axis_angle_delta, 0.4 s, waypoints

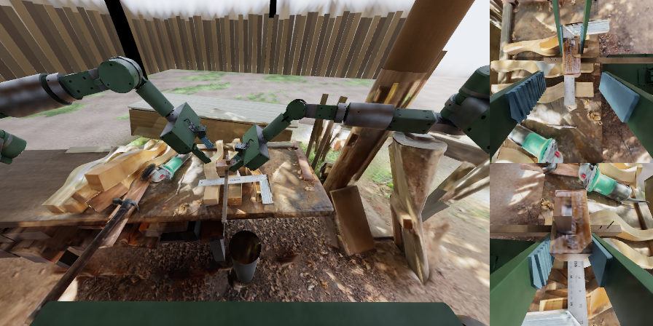R 584 43 165, 6 65 -76, 99 4 11, 35. L 572 129 231, 12 -48 -87, -99 -3 -12, 69. Base. Head 0 40. Camera 138 1 544, 77 0 -64, 0 -100 0

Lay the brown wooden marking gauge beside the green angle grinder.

right position: -0.1 0.0 0.0; gripper: 0.0
left position: 0.9 -2.4 -5.8; rotation: -0.09 -0.11 0.99 1.3; gripper: 6.9
base: 0.0 0.0 0.0
